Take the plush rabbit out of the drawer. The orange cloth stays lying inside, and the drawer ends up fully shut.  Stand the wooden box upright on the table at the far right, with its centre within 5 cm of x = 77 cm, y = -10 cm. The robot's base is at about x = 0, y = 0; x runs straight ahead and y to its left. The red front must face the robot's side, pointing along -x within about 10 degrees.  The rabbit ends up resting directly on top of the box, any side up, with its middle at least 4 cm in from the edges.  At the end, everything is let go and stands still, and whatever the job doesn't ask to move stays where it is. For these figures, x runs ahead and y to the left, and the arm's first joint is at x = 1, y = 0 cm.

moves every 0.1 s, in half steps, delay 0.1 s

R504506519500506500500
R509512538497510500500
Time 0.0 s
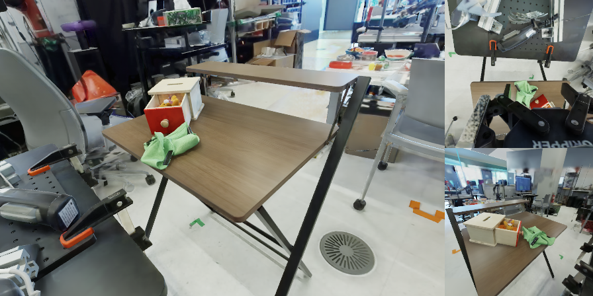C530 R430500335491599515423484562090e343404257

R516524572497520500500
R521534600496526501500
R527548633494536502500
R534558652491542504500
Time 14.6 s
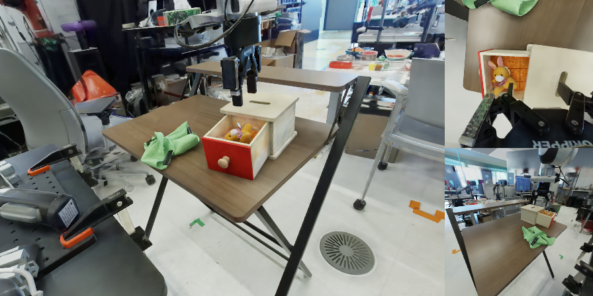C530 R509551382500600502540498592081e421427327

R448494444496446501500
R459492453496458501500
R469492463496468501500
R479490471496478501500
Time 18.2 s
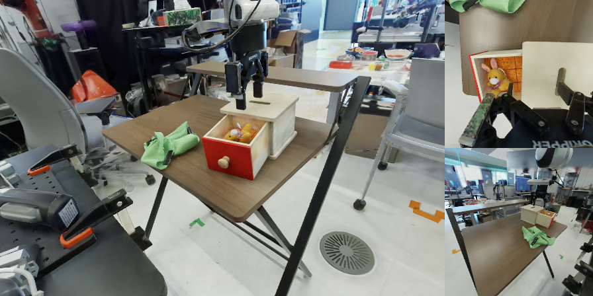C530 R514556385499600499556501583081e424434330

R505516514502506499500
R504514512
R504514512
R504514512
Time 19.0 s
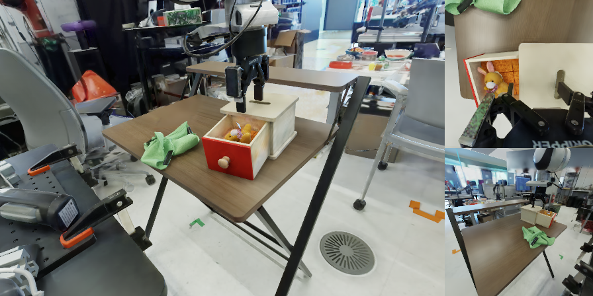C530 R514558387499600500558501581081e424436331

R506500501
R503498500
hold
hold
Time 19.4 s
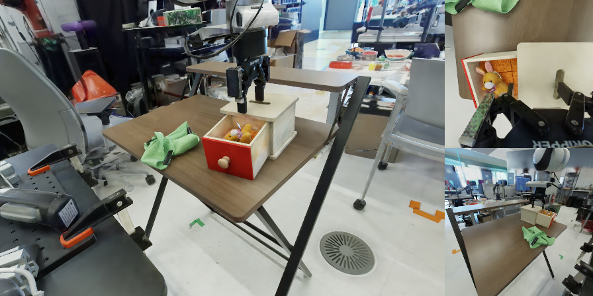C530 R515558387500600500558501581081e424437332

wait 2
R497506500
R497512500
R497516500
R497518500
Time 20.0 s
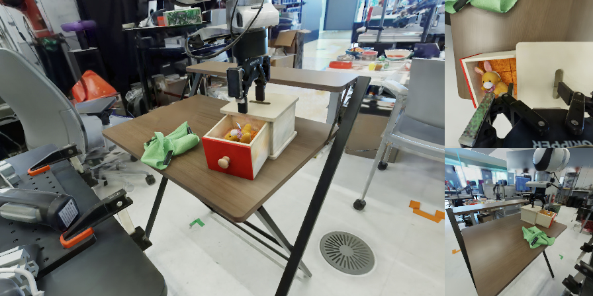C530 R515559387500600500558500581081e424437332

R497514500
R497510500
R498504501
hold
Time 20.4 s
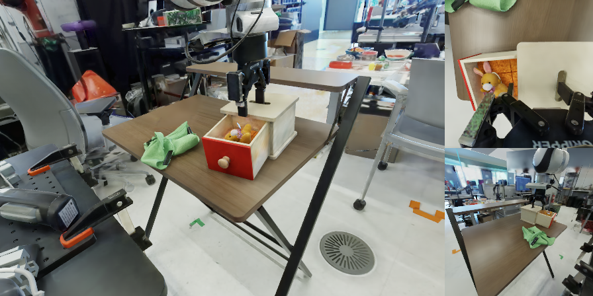C530 R515560388500600500559500581081e425438332

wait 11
R499504498
R500506497
R500504497
hold
hold
hold
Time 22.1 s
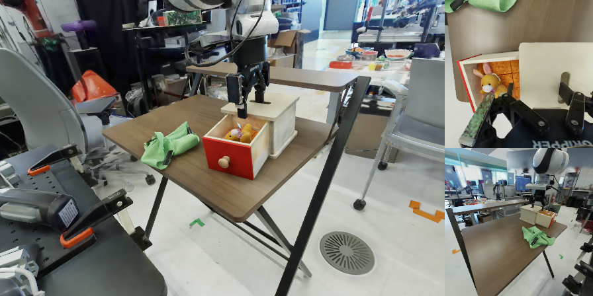C530 R514561387500600500559500581081e425438332

hold
R502496499
R502496499
R502496499
R502496499
R502496499
R502496499
R502496499
R502496499
R502494499500500500464
R502490499500500500464
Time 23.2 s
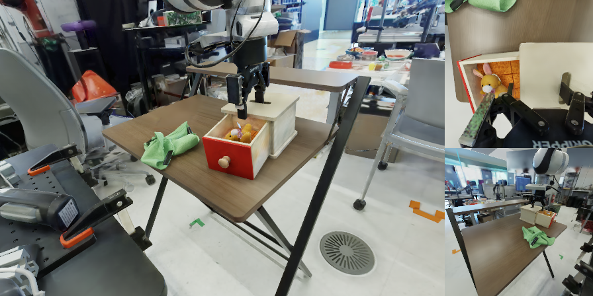C530 R515561388500600500559500581078e425438332

R500490500498500501467
R497494500497500502477
R497496500497500502478
R497496500497500502478
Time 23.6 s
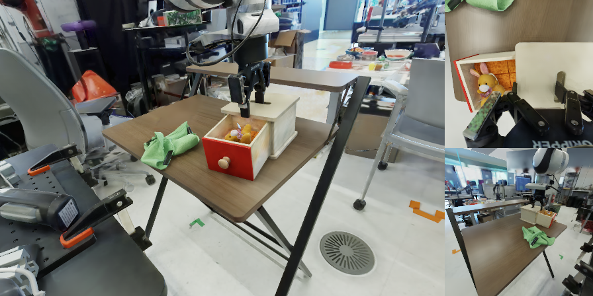C530 R515561388501600501559499581068e425438332

R499486498497506502490
R500478500497510502490
R504478499497520502490
R508478501497528502490
R510482503497532502490
R511488505497534502490
R507494507497526502490
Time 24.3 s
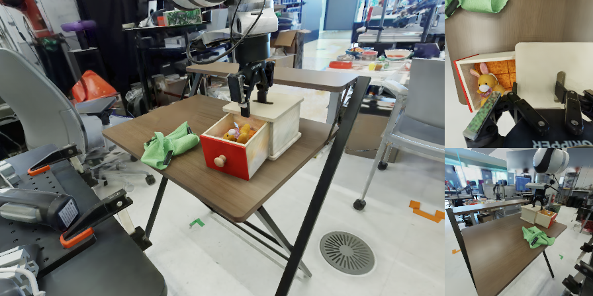C530 R517560387500600501568499573068e425439332

R506500508497518502490
R504498509496512501490
R501498509496508501490
R500498507496508501490
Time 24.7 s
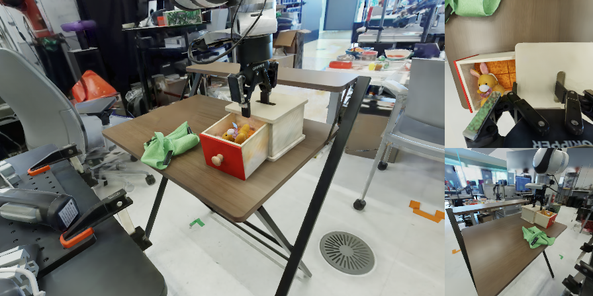C530 R517560387500600502572499569068e426439332

R500496507496506501490
R500496507496506501490
R500496507496506501490
R500496507497504502490
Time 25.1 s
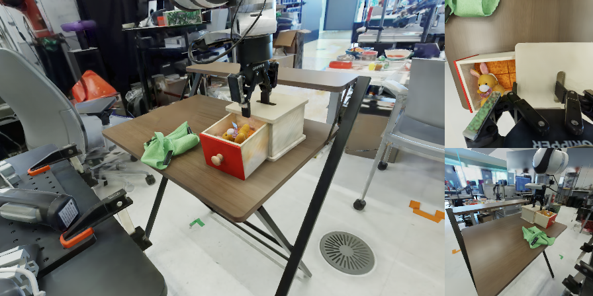C530 R517561388500600501573499568068e425440333

R499496506
hold
hold
hold
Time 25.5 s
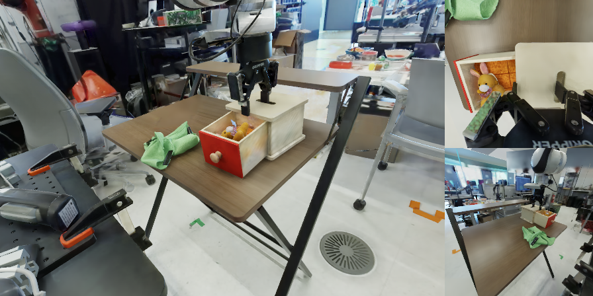C530 R517560389499600500574500567068e425441334

hold
hold
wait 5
R499500496500500500514
R500500497500500500513
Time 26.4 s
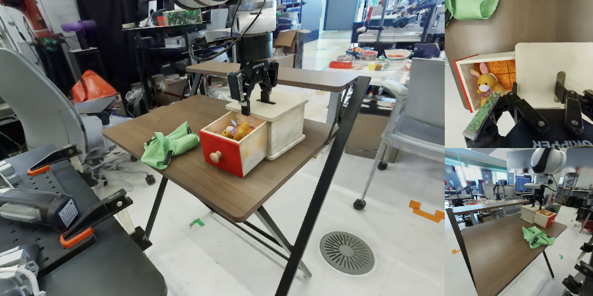C530 R517560389499600500574501567068e425441334

R499500498500500500513
R497500500500500500506
R496504501
R493506500
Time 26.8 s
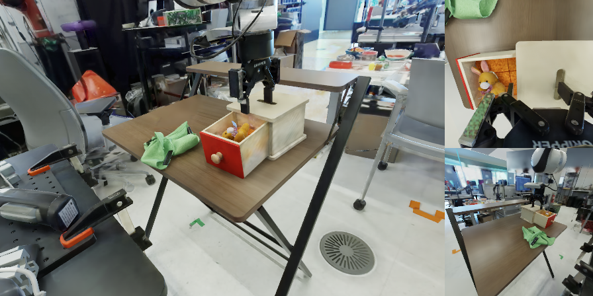C530 R518559388500600500574500567081e425441334

R493506500
R493506500
R493506500
R494506499
R496504498
R498496497
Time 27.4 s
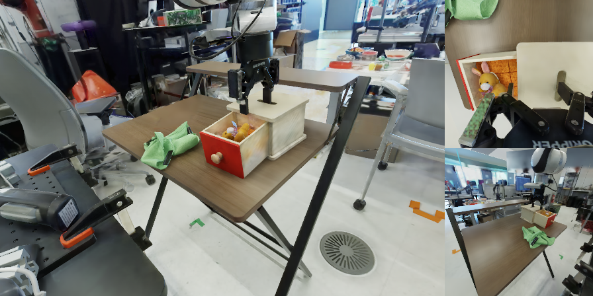C530 R517560388499600500574501567081e425441334

R499486498
R499480498
R499472498
R498470497
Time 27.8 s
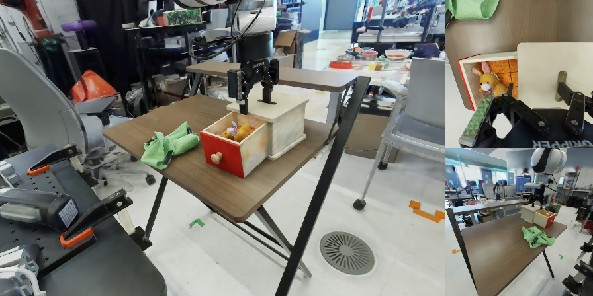C530 R517559389499600500574501567081e425440334

R497472495
R497478495
R495484493
R495490493
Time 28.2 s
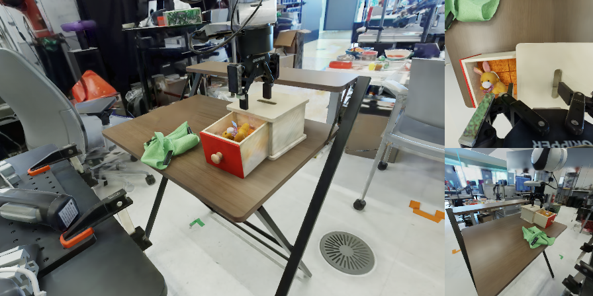C530 R518557389499600500574500567081e425439333

R495492493
R495492493
R498490494
R498490494
R499492496
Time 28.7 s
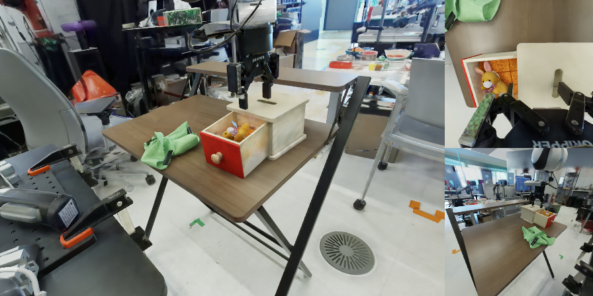C530 R517556389499600500574500567081e424439333

R499496496
hold
hold
hold
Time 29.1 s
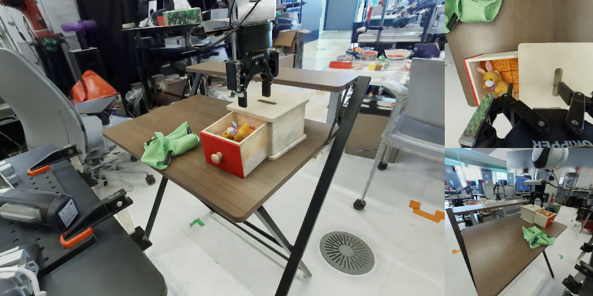C530 R517555388499600500574501567081e424438333

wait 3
R493492493500498500500
R481484484500496500500
R468478471499482506500
R458472464497468510500
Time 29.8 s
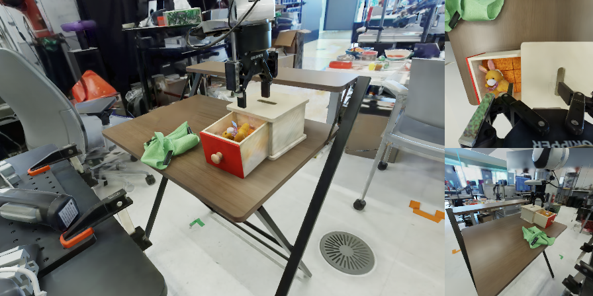C530 R515555386499600499573502568081e423436332

R455476463496454515500
R453480465495446518500
R457486469497440520500
R460492472498440521500
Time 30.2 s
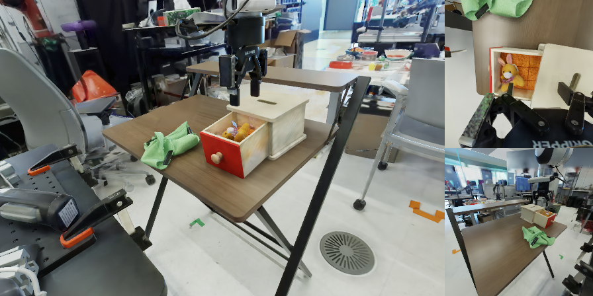C530 R509552381492599493555510583081e422432330

R466494475498440521500
R468494476498442521500
R475494481498448518500
R481492487500456517500
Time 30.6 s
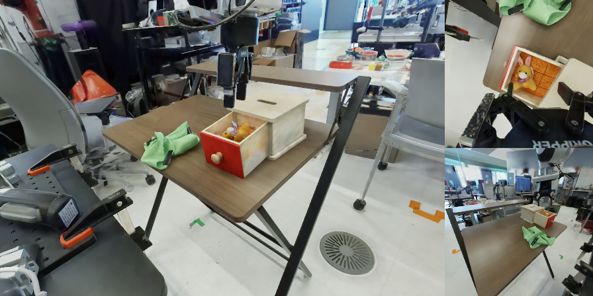C530 R503551376485598486529518594081e422431329

R488494494502466513500
R496494498504476509500
R504494502503484505500
R508496504505490504500
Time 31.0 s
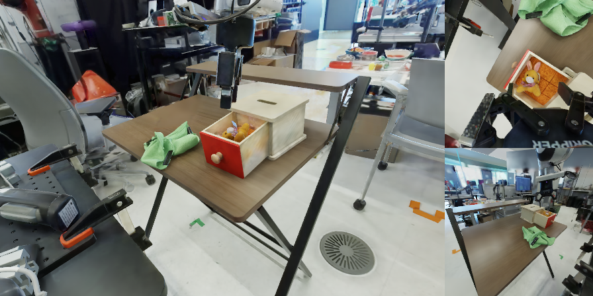C530 R501551374482597482516521597081e422430329

R507496507504492502500
R509496509504494502500
R509496509504496502500
R509496506
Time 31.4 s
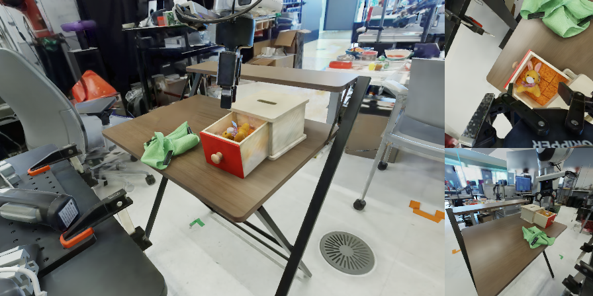C530 R500551374482597482514520597081e422430328

R508498504
R507500503
R504504502
R502506503
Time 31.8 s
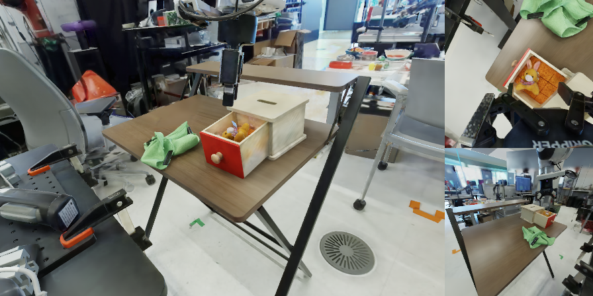C530 R502550374482597484513519597081e423431328

R500506503
R501506502
R501506502
R503506500
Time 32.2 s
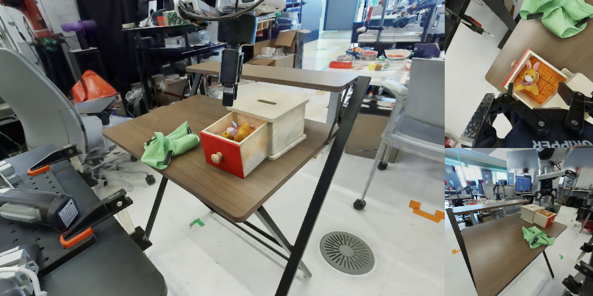C530 R501550375482597483513519597081e423431328

R503504500
hold
hold
hold
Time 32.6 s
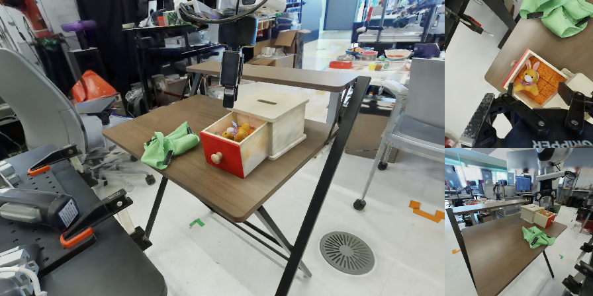C530 R502551375482597483513519597081e423431328

hold
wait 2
R496514498500496503461
R494528495498494504461
R490544492498492504464
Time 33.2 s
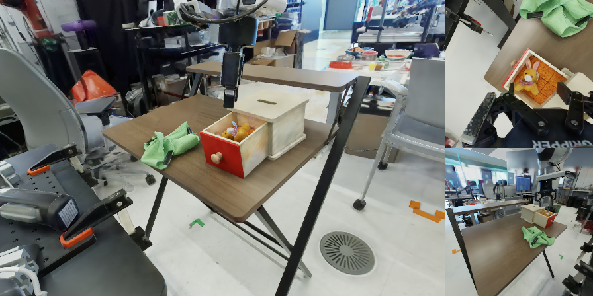C530 R501551375481597483512519597068e424432328

R490554492497490507474
R490558492498492504483
R493558493500492503493
R497554495502494499500
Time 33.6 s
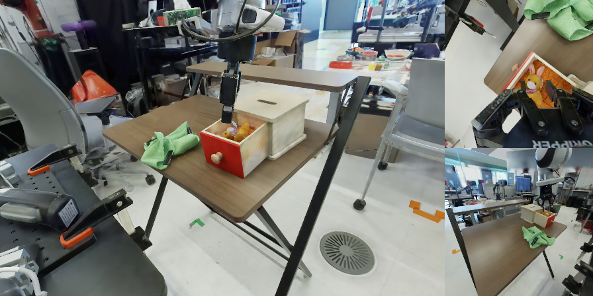C530 R499559372478595480509522597042e425435329

R499550498503496498500
R500540497502496496500
R499532498503496498500
R500520500505496497500
